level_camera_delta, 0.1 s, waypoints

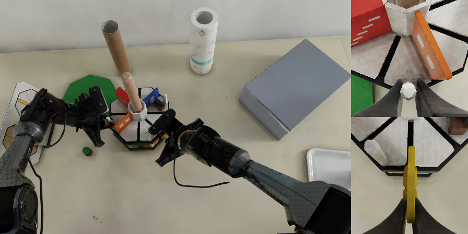R -21 743 240, -32 89 32, 69 -1 73, 6. L -213 745 299, 45 87 20, 40 0 -92, 13. Camera 865, -1 92 39, 100 2 0

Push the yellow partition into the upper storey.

R498505502499500499498 L500500499499501500487
